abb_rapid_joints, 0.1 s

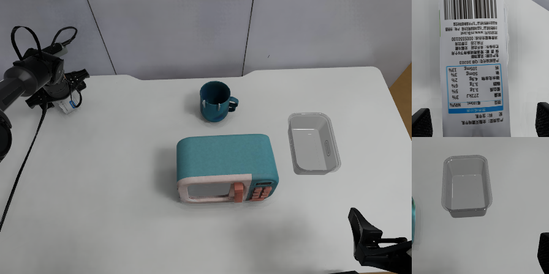R joints -4 0 -28 -3 63 2, 110 -317 268, 82 -3 -56, -6 -100 -4, 100. L joints -3 134 -105 24 43 -53, 547 337 55, 36 24 -90, 57 -82 0, 73. Camera 11 -30 720, 49 -3 -87, -6 -100 0
T_ROB_R: MoveAbsJ [-4.0,0.2,-28.3,-3.0,63.1,2.4], vmax, fine, tool0;
T_ROB_R: g_MoveTo 99.8;
T_ROB_L: MoveAbsJ [-2.5,134.3,-104.5,23.7,43.1,-52.9], vmax, fine, tool0;
T_ROB_L: g_MoveTo 72.7;

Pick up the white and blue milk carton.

T_ROB_L: MoveAbsJ [-2.4,134.9,-104.9,24.5,42.8,-52.9], vmax, fine, tool0;
T_ROB_L: g_MoveTo 71.6;
